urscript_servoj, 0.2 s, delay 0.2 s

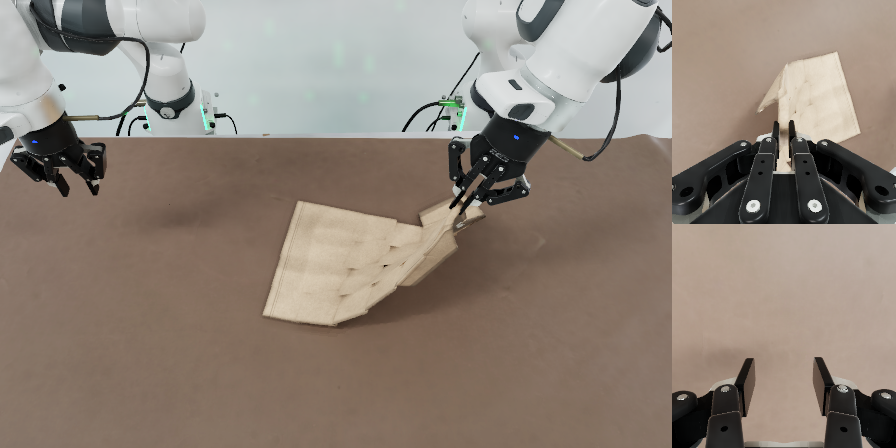R joints -7 -16 1 -130 0 115 -6, 466 -444 204, 0 0 -100, 4 -100 -1, 46. L joints -10 -4 -11 -111 -24 122 23, 566 170 278, 15 -38 -91, -52 -82 26, 11. Camera 1050 -41 877, -60 3 -80, 3 100 2
servoj([-0.1163, -0.2734, 0.0232, -2.2684, 0.0032, 2.0006, -0.1059]) # right
rq_move(120) # right
servoj([-0.1692, -0.0695, -0.1912, -1.9385, -0.4103, 2.1375, 0.3975]) # left
rq_move(222) # left

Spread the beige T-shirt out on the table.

rq_move(121) # right
servoj([-0.1529, 0.1192, -0.1694, -1.7689, -0.3078, 2.1311, 0.3365]) # left
rq_move(255) # left
